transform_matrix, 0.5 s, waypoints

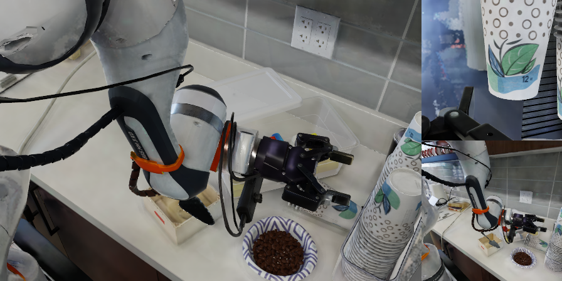R 473 -301 258, 36 -93 -6, 93 36 1, 88. Camera -32 -404 797, 56 45 -70, 63 -78 0
matrix: -0.015 0.933 0.360 0.473 0.059 0.360 -0.931 -0.301 -0.998 0.007 -0.061 0.258; gripper: 0.088

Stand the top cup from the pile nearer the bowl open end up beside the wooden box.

matrix: 0.043 0.932 0.359 0.504 -0.095 0.361 -0.928 -0.385 -0.995 0.005 0.104 0.242
